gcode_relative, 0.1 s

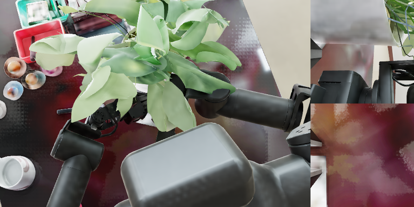R 242 -55 16, -11 15 -98, 53 84 7, 36. L 313 -60 45, 12 -91 -40, -99 -13 -1, 0. Camera 77 35 1153, 19 -7 -98, -34 -94 0

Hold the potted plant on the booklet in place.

T1 G91 G1 X-1.2 Y-0.8 Z0.8 A0.0 B0.0 C0.0 S0.0
